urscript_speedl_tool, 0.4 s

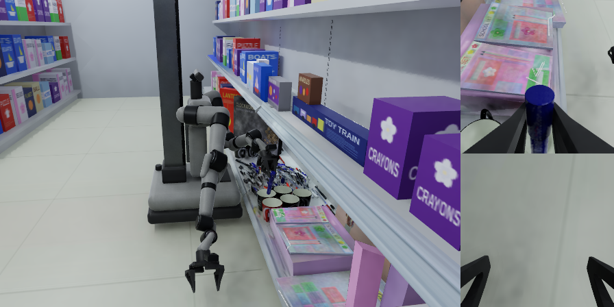R -88 897 1020, 12 65 -75, -92 -21 -33, 89. L 189 630 1437, 16 48 -86, -98 -1 -19, 22. Base. Camera 850, 0 34 94, 100 0 0

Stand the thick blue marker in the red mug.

speedl(in_tool([0.000, 0.000, 0.000, 0.00, 0.00, 0.00]), a=5) # right
rq_move(2) # right
speedl(in_tool([-0.002, 0.004, 0.103, 0.00, 0.03, 0.02]), a=5) # left
rq_move(255) # left
set_base([0.000, 0.000, 0.000])
